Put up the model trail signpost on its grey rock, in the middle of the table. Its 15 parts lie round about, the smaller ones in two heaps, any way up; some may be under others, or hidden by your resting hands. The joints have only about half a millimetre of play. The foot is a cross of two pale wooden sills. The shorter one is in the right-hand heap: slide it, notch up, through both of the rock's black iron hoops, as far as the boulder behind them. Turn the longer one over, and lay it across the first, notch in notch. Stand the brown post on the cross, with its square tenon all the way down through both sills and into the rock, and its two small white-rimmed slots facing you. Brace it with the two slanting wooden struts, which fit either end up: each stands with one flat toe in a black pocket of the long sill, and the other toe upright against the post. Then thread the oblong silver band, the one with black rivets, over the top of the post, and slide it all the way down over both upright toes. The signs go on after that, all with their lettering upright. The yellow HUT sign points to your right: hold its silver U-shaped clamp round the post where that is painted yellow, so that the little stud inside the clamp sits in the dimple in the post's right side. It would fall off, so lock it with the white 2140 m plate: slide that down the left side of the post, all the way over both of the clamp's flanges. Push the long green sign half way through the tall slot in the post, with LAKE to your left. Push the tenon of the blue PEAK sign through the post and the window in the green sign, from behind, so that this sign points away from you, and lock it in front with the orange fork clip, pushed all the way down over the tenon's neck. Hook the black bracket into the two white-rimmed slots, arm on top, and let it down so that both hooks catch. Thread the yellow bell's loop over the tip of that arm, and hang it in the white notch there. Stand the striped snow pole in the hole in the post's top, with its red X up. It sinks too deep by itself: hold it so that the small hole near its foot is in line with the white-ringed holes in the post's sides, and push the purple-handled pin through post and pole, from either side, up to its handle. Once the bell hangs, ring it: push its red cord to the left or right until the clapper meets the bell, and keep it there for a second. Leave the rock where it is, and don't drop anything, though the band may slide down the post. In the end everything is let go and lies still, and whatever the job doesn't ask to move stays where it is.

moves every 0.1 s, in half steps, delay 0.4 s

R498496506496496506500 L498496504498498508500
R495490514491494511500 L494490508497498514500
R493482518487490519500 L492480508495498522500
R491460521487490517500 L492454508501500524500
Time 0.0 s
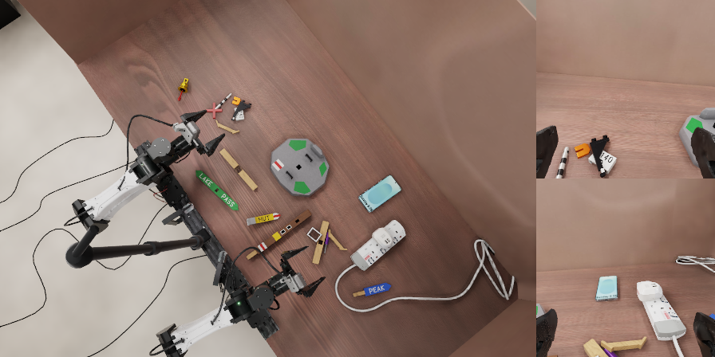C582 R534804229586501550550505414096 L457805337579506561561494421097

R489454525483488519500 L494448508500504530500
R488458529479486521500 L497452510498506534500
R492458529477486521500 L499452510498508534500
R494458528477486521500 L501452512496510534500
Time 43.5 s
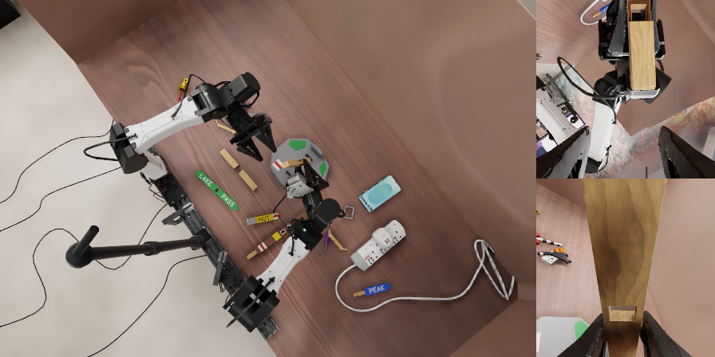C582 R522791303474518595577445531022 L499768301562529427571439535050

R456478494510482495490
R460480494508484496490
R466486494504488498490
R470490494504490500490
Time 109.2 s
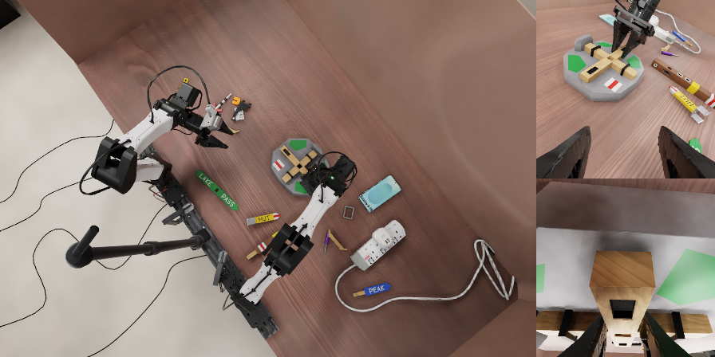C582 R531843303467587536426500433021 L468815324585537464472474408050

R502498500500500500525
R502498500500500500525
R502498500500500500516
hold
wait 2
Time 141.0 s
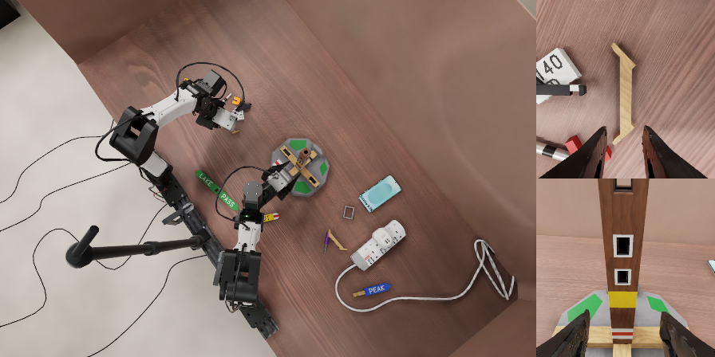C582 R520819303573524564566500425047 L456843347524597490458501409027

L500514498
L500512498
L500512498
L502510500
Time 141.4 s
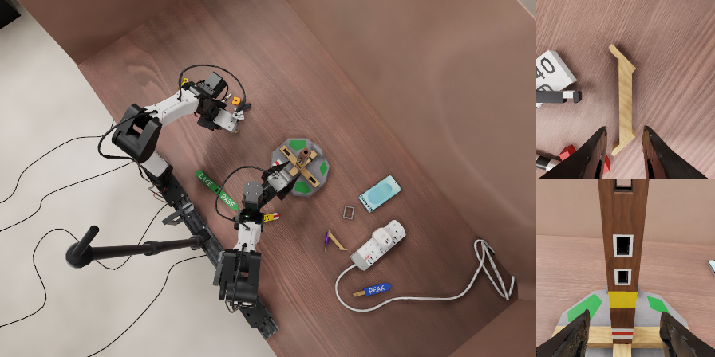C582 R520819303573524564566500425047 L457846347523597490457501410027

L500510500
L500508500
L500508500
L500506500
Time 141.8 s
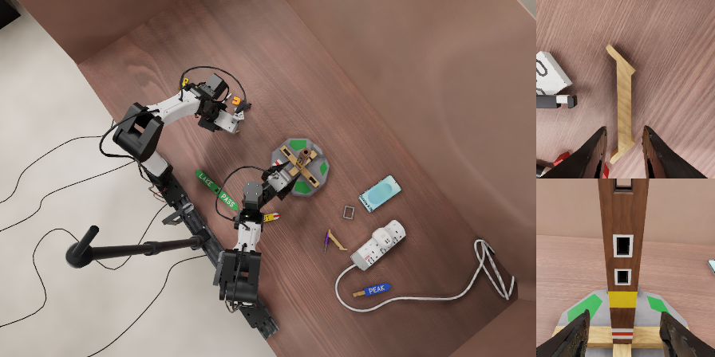C582 R520819303573524564566500425047 L457848346523597490456501410027

L500506500
L500506500
L500508500
L500508498
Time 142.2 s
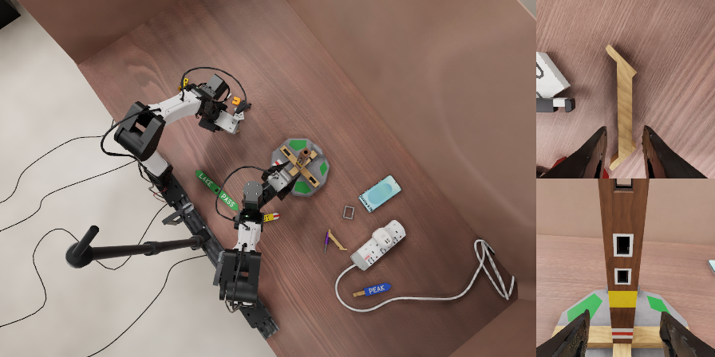C582 R520819303573524564566500425047 L457849346523597489457501410027

L500510498
L500510498
L500508500
L498504500
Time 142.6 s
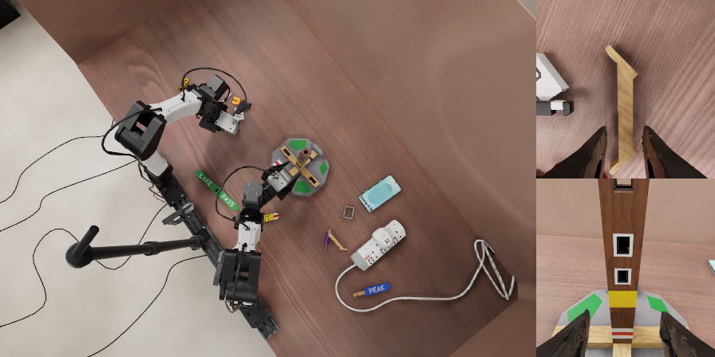C582 R520819303573524564566500425047 L457850346523597490457501410027

hold
hold
hold
L500500500498496500473
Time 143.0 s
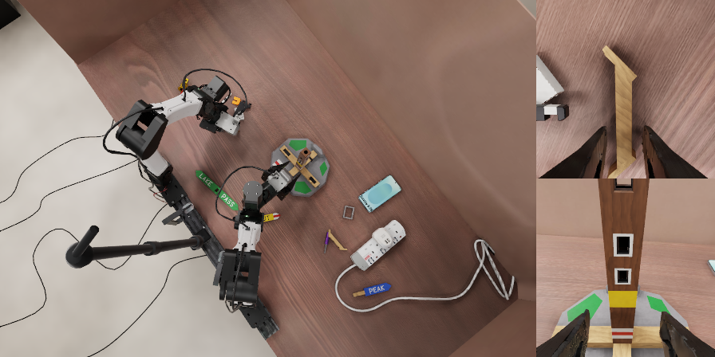C582 R520819303573524564566500425047 L457851346523597489456501410027

L500500500500496500473
L500500500500498500491
L500500500500498500491
L500500500500498500491
hold
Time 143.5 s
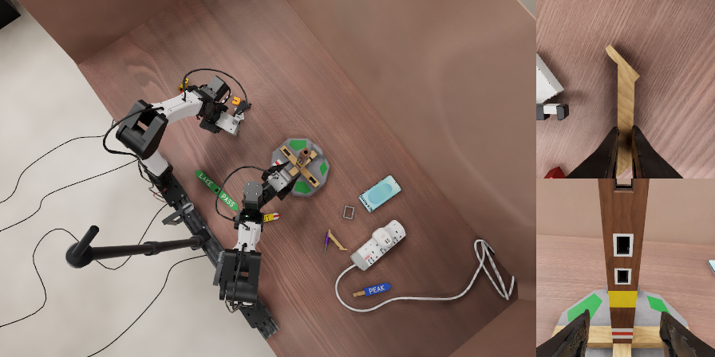C582 R520819303573524564566500425047 L457851346523597489458500409010

hold
hold
hold
R509498489494500500500 L511476513506500496491
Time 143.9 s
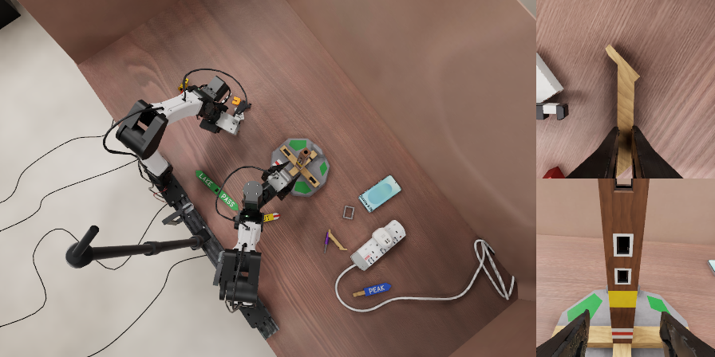C582 R520819303573524564566500425047 L457851346523597489458500409010

R519494479486502499500 L521450525512500491491
R514486467476498499500 L521438519512504491491
R508462462476494499500 L521424513512506491491
R504424470486488501500 L524430503512512491491
R505400482496486502500 L528440498512516491491
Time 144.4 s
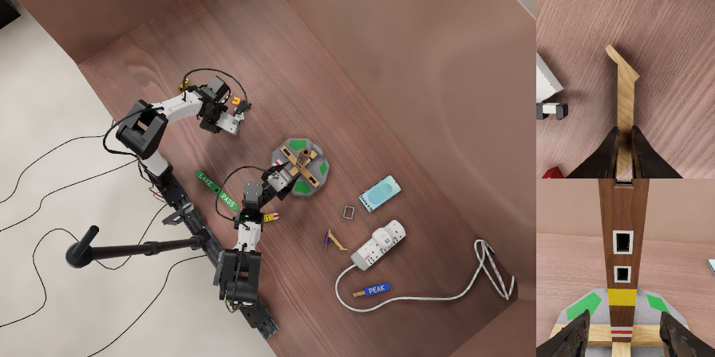C582 R520821302573526563566498425047 L457851346523597489459500409010

R504384494502482504500 L530446494512518491491
R504392508508484504500 L526452499510516491491
R507388510512482505500 L530464490509520487491
R508390506511482509500 L537474480509524485491
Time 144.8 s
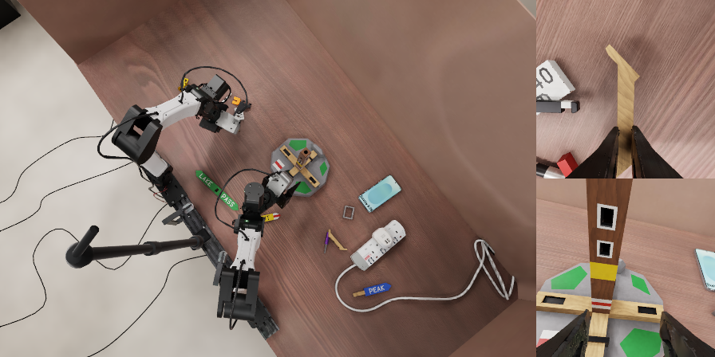C582 R519819295570539560569485429047 L459845345524597490457502410010

R510378503513480511500 L538482468505528484491
R523380513513480519500 L554482461507534478491
R533400518510480528500 L568480458506538470491
R529412512512480527500 L581472451506542464491
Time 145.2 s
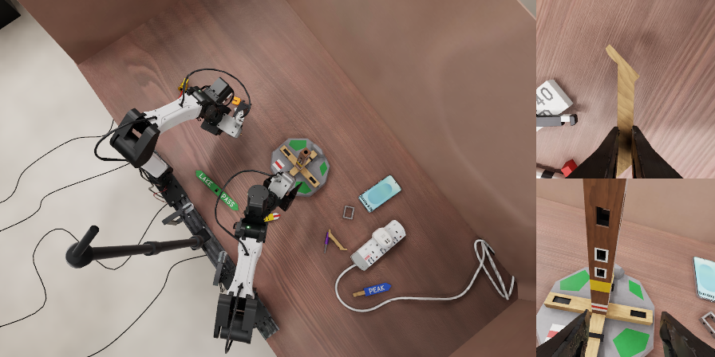C582 R519809293564544563574485435047 L461843342524597490451503413010

R514416507515482523500 L579466448506542464491
R500438506513484515500 L577464440504542464491
R496450506513490509500 L575460438504544462491
R496458504512494505500 L570458432504544462491
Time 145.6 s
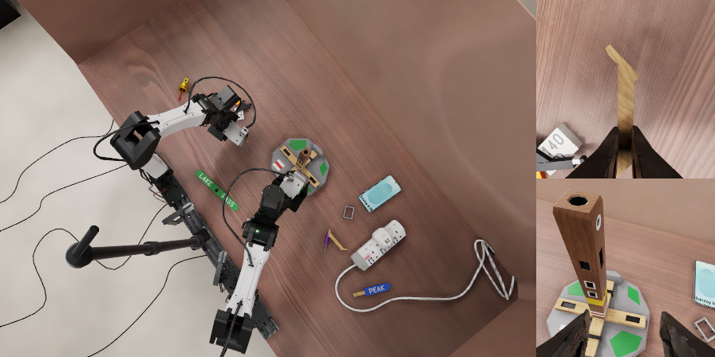C582 R524796292555551566579494439047 L470843337532594491439513422010

R502460502510498501500 L564456428504544462491
R509444487508498504500 L560456423502546464491
R515430475506496506500 L556454421502546464491
R510434465503494510500 L552452419502546464491
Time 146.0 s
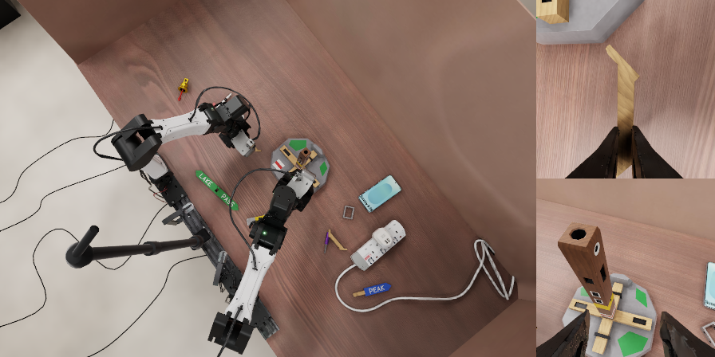C582 R525792293547554570583501444048 L482840329545588487428527436010

R502446458497490512500 L545452415502546464491
R491462454491486517500 L539448412502546464491
R487470453489484519500 L535446410500546464491
R480490463485482521486 L529446408500546462491
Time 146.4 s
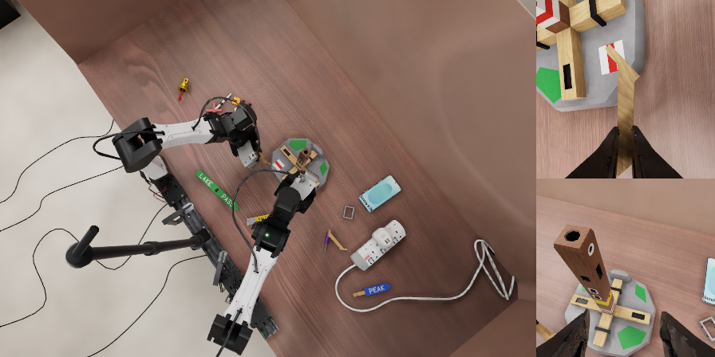C582 R526789290544558569583504444048 L493836319556580479422542453010

R474512473481482525486 L523446409500546462491
R481508491489484517492 L510456433499534474491
R477516487487486521500 L506454434499534474491
R469514476483484525500 L510448425500536468491
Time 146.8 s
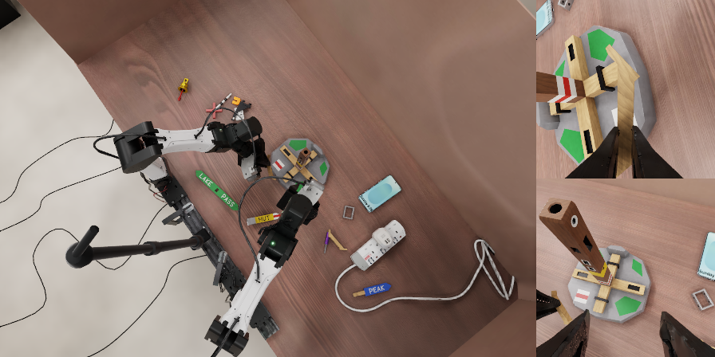C582 R526789281533571562583509445044 L500832306563570467423556470010

R477502483491488519500 L505454438501532474491
R475500485493486518500 L498454432501534474491
R467502476487486525500 L498450426500536470491
R475500483491488519500 L497456438499530474491
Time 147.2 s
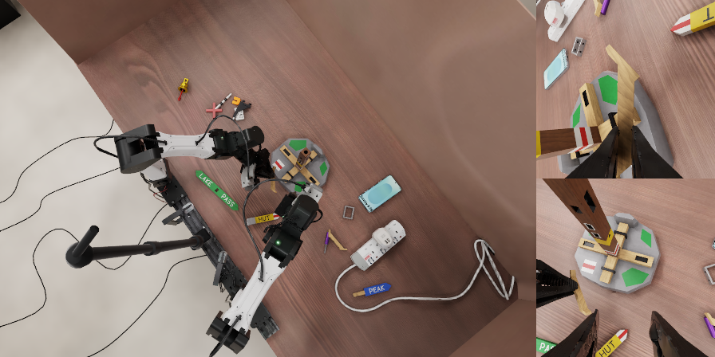C582 R521793276519582554585514449034 L503828296566562457427566483010

R473496485493488522500 L493456440499530476491
R464496474490488529500 L491456438499532474491
R458496468488490535500 L490454434498534472491
R456496472490490537500 L487456441499530474491
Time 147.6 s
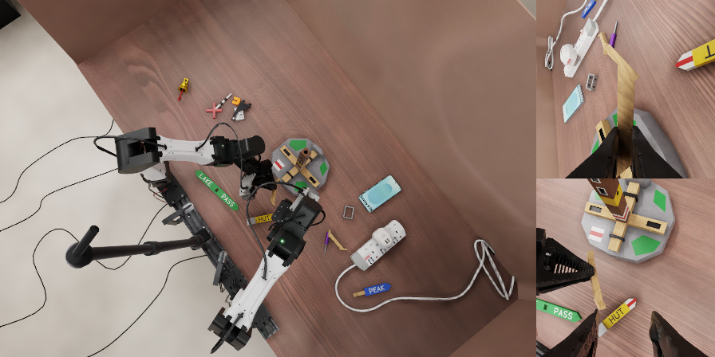C582 R516796271505589546585520451034 L504824285566554447433574494010

R463508478492492535500 L485462453499526478491
R469516486494496530500 L486466461499522482491
R475520489493498526500 L488466469499518484491
R479518489495498522500 L491468476499514486491
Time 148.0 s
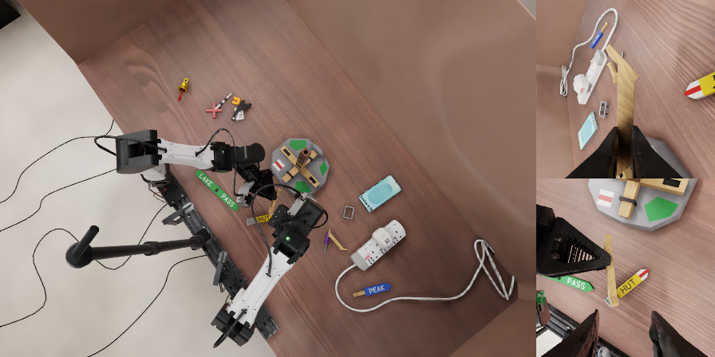C582 R510798264488593535582529451034 L504820277563547439441581501010

R481522491497498520500 L493472484499512488491
R482524495497500518500 L493474488499510490491
R482524495497500516500 L493476490499508490491
R486518495499500514500 L495476490499508490491
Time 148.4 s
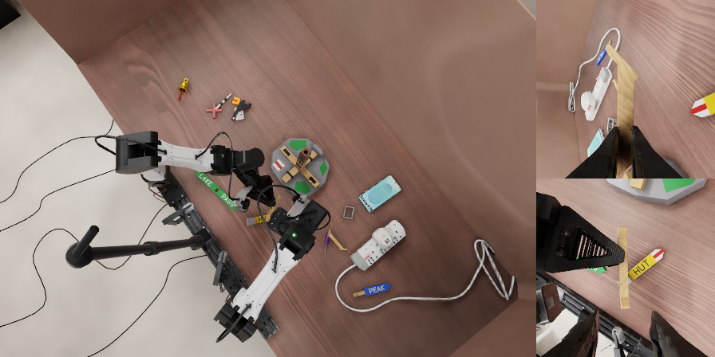C582 R506800262475592530578537450034 L503818272561544434446584505010

R488516501501500510500 L495476490499508490491
R488514505502500508500 L496480492500506492491
R486516507502500508500 L498486496500504494491
R484516509502500508500 L500492498
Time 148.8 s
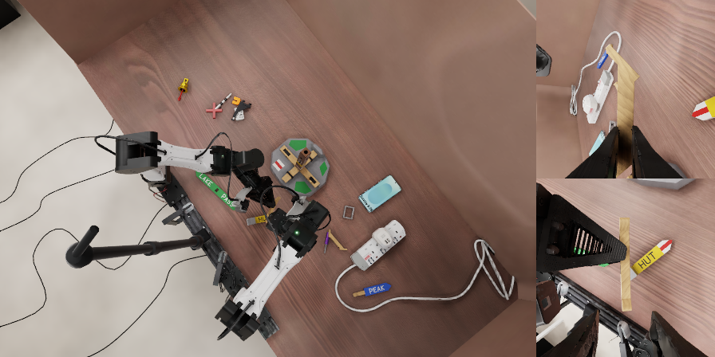C582 R504803261469591528576541449034 L503818271561543433447584506010

R486512507502500508500
R486508503500500508500
R486504501500500508500
R486504501500500506500
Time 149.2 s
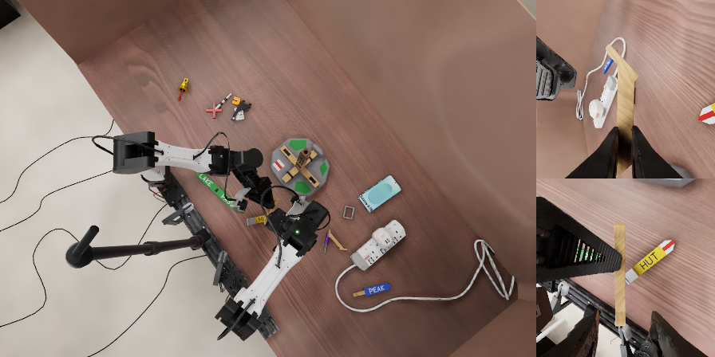C582 R503805261468590529575543450034 L502815270560540431450586507010

R486504501500500506500
R488504501500500506500
R490502503
R494500502
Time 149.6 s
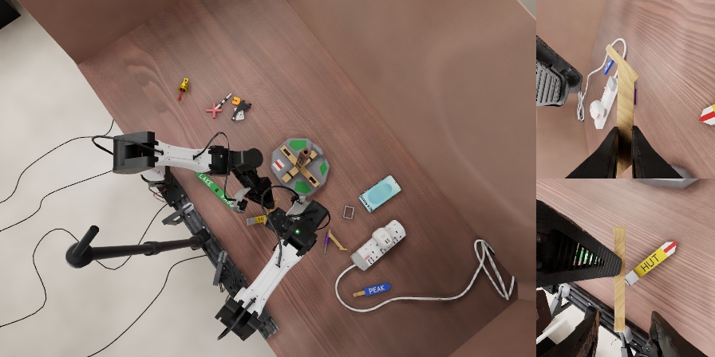C582 R503806262467590529575544450034 L502815270560540431450587507010

R496500500
hold
hold
hold
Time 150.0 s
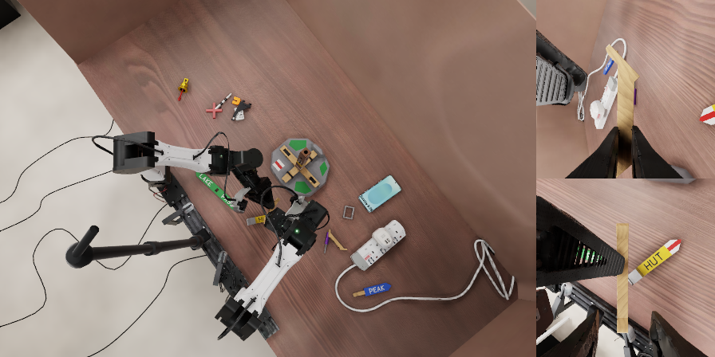C582 R502806262465589529574545449034 L502815270560540431450587507010

hold
R498504502
R496510502
R494512502500498500500
R494512500
R496510502
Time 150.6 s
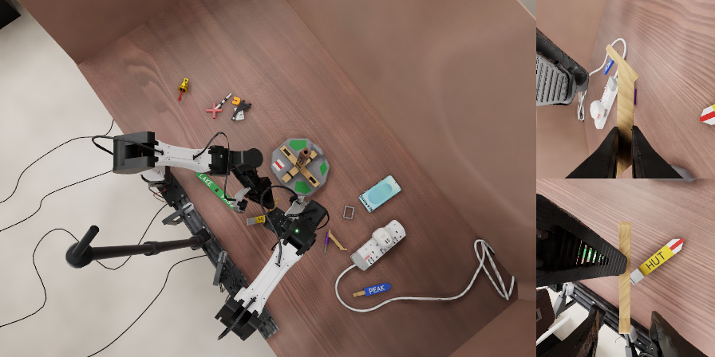C582 R501806262465589530573546450034 L502815270560540431450587507010

R496510502500498500500
R496508502
R494508502
R494508502
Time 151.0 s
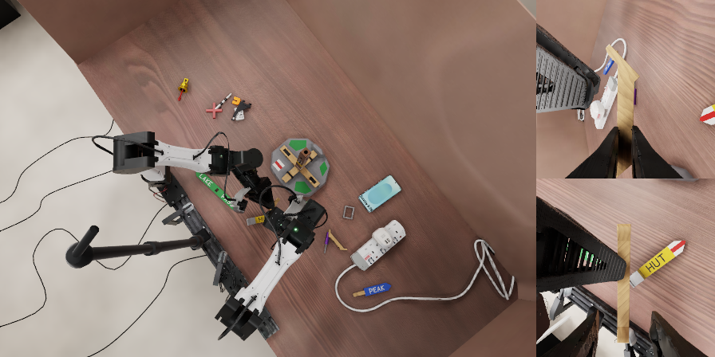C582 R501809263465589529574546450034 L502815270560540431450587507010

R496508502
R496506500
R498506500
R498504500
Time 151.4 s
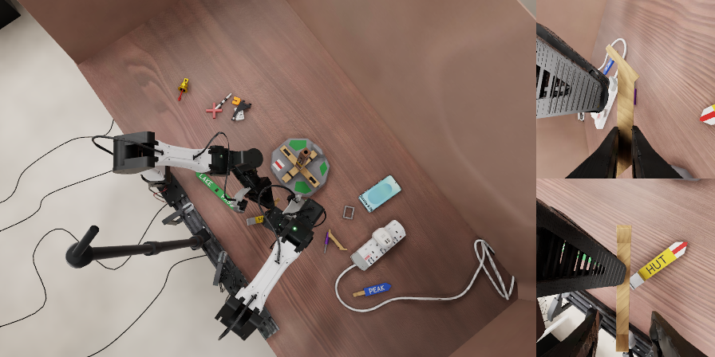C582 R500810263464589529574546451034 L502815270560540431450587507010

R498502502
R498502502
R498502502
R498502500
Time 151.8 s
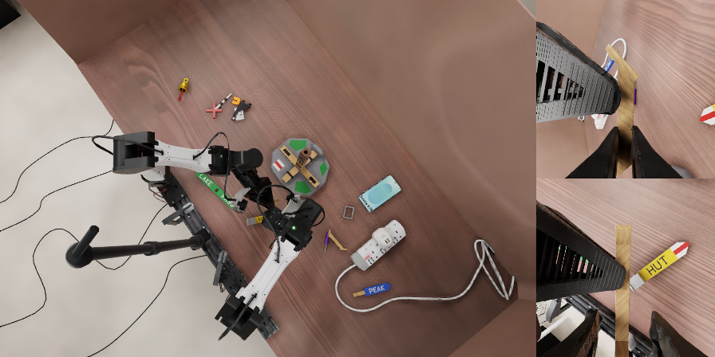C582 R500812263464589529574546451034 L502815270560540431450587507010

R498502500
R498504500
R496506502
R496508502
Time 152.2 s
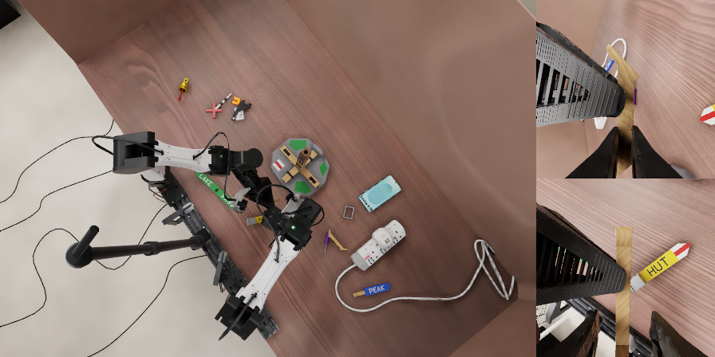C582 R499812264464589529574546451034 L502815270560540431450587507010

R496508502
R498504500
hold
hold
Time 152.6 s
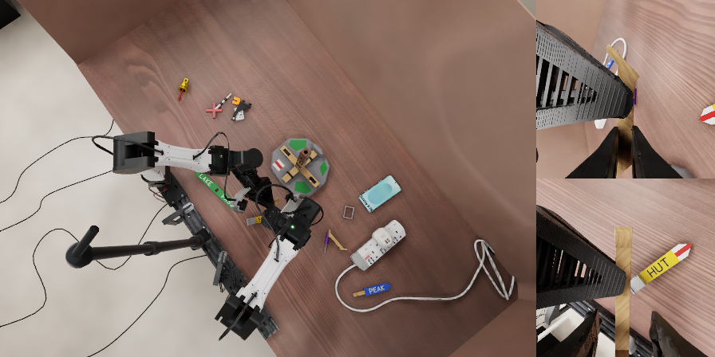C582 R499813264464589529574546451034 L502815270560540431450587507010

hold
R500498500502500500466
R500498500502500500466
R500498500502500500489
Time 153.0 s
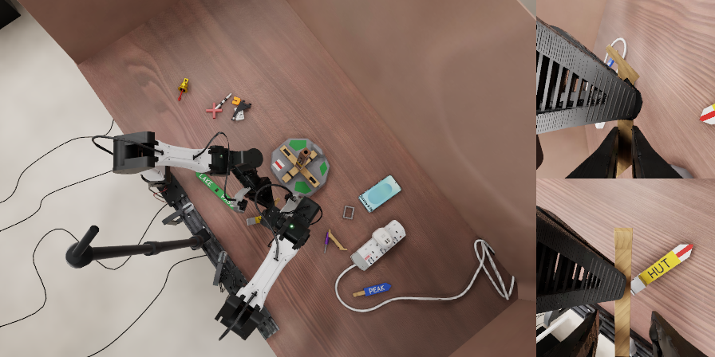C582 R498814264464589529574546451034 L502815270560540431450587507010

R500498500500500500492
R500498500500500500492
R500498500500500500492
hold
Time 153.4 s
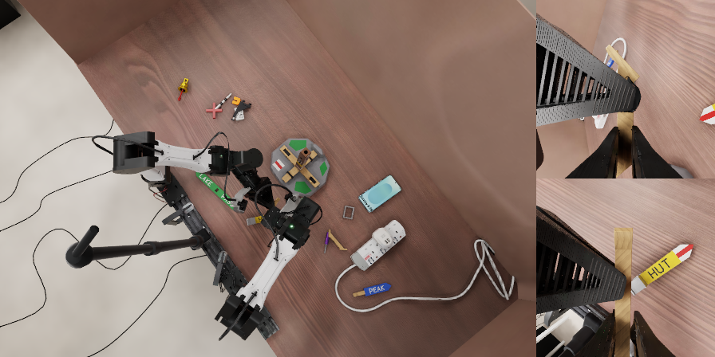C582 R498814264464589529574546451009 L502815270560540431451587507010

hold
hold
hold
L500498500500500500524
L500500500500500500524
L500500500500500500518
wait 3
L501498512500496500500
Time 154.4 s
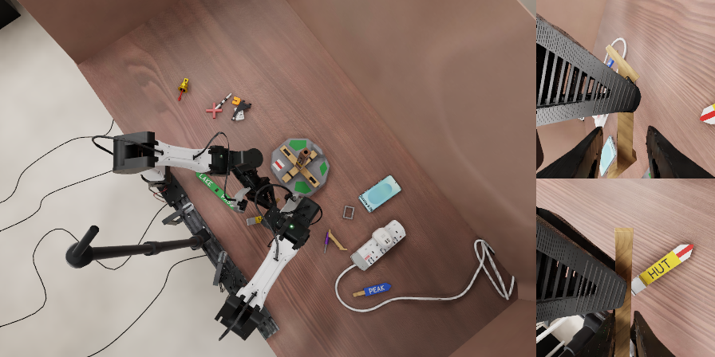C582 R498814264464589529574546451009 L502815270560540431451587507032

L503498524500494500500
L497498524
L493498522
L485496521
L479498521
L473496522
L469496522
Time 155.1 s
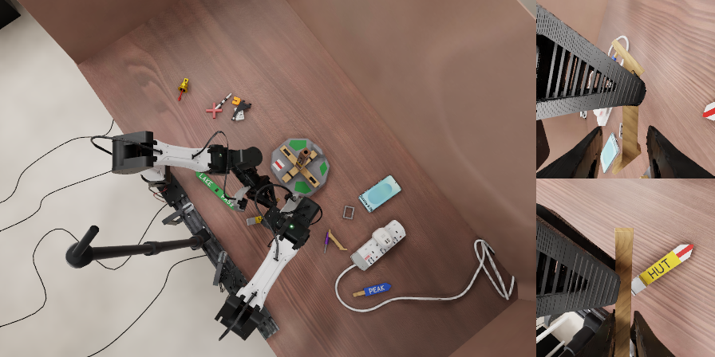C582 R498814264464589529574546451009 L503814271562539432451587507033

L471486526500504500500
L475478527500506498500
R517498511500508502492 L474496532494500506500
R533496522496518504492 L472512534487494515500
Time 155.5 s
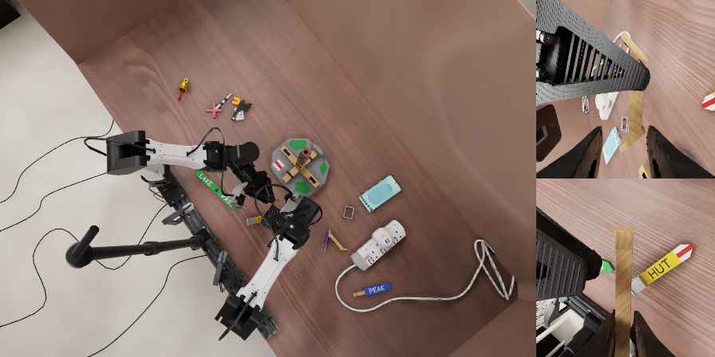C582 R498814264464589529574546451009 L501811275563540433452587506033

R536494526493528510492 L474522541481486523500
R535502524489536517492 L472528546476482531500
R533504522487542521492 L469530550470478536500
R536502526485546523492 L469526550466474536500
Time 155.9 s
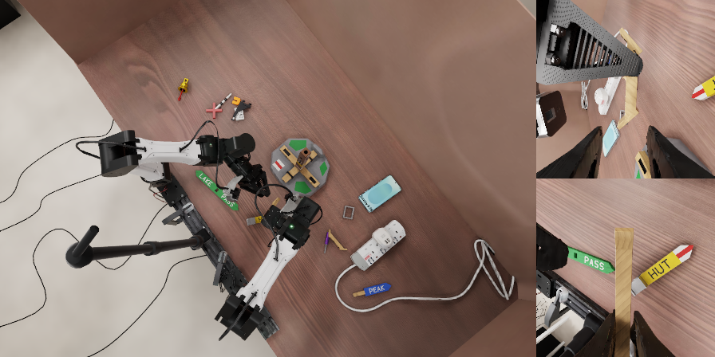C582 R499814265465589530574546450009 L497810280563541434450586505033

R538500526483550525492 L467522548464472534500
R538502526483552525492 L464524544462472536500
R540504526483552525492 L460526542460472536500
R540504526483552527492 L460526540458472534500
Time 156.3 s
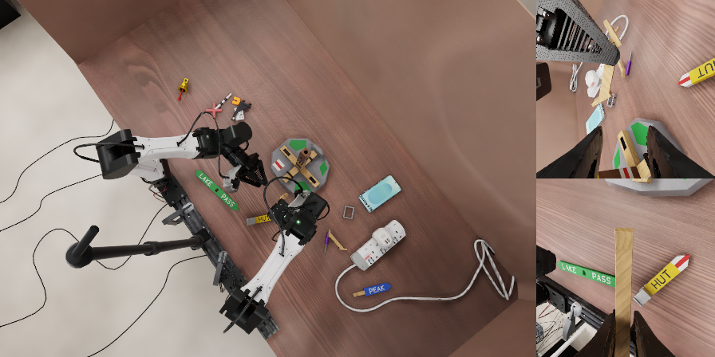C582 R504812270465588533563548439009 L495812289566543438440579492033

R543506526481552527492 L458524538458472532500
R543508524482552529492 L456522537456472533500
R543510524482552529492 L456520533456472531500
R543510522482552529492 L458518530456472529500
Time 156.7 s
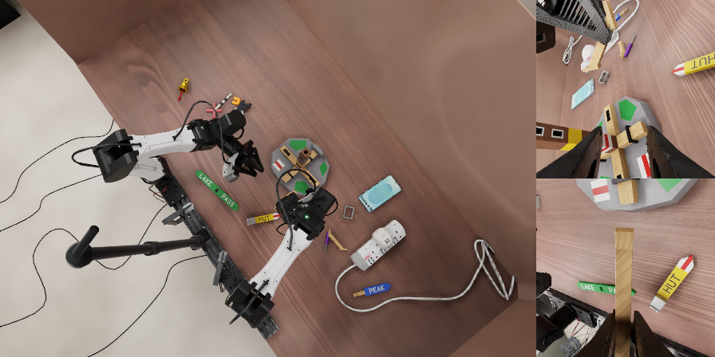C582 R509811274464586536541549423009 L492813299570544443433567470033

R545512522482550529492 L457518526453472527500
R545512522482550529492 L457516526453472527500
R547514519482550529492 L457516522451472525500
R547516517482552531492 L459512522453472523500
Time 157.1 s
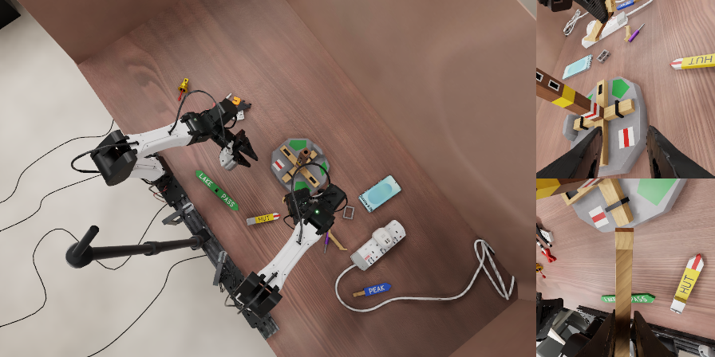C582 R515810279463584538515546413009 L487814307573545448431551448033

R549516517482552531492 L459510520451472521500
R549518517482552531492 L459510518451472519500
R549520517482550531492 L459508518451470517500
R547522517482550533492 L459508514449470517500
